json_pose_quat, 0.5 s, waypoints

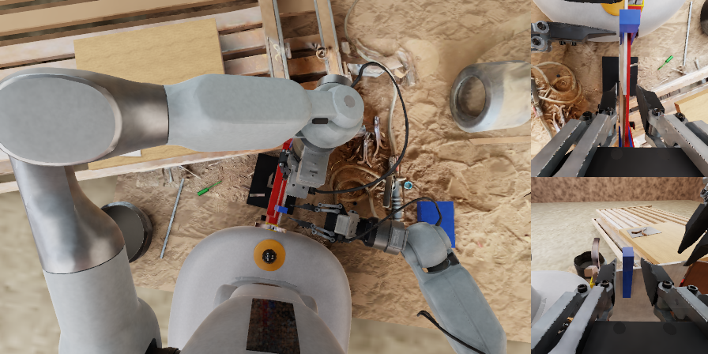R 245 -31 476, 10 98 -19, 99 -11 -1, 27. L 322 -16 476, -27 9 -96, 11 99 6, 21. Camera 258 37 1233, 8 1 -100, 13 -99 0
{"right": {"position": [0.245, -0.031, 0.476], "rotation": [0.427, -0.577, -0.514, -0.470], "gripper": 0.027}, "left": {"position": [0.322, -0.016, 0.476], "rotation": [0.137, -0.048, -0.989, -0.039], "gripper": 0.021}}

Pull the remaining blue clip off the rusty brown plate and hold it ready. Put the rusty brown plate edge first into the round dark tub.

{"right": {"position": [0.303, -0.082, 0.473], "rotation": [0.424, -0.580, -0.515, -0.468], "gripper": 0.028}, "left": {"position": [0.331, -0.018, 0.485], "rotation": [0.020, -0.056, -0.998, -0.030], "gripper": 0.022}}
